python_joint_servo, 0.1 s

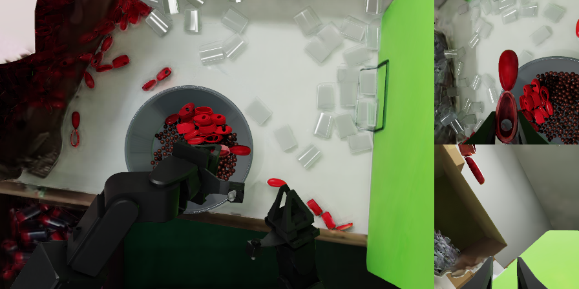R joints -20 17 37 -74 45 -46 1, 530 -155 214, 81 14 57, -44 -50 75, 20. L joints 73 -11 -50 61 27 -61 -49, 605 -18 287, 42 -50 -76, -84 10 -53, 18. Camera 563 -22 1298, 6 0 -100, -2 -100 0
right.servo_j([-0.356, 0.304, 0.640, -1.300, 0.777, -0.803, 0.012])
right.gripper.move(0.020)
left.servo_j([1.268, -0.198, -0.871, 1.069, 0.469, -1.059, -0.856])
left.gripper.move(0.018)

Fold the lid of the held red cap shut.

right.servo_j([-0.396, 0.314, 0.645, -1.248, 0.806, -0.839, -0.051])
left.servo_j([1.342, -0.106, -0.920, 0.952, 0.391, -1.111, -0.772])
left.gripper.move(0.012)
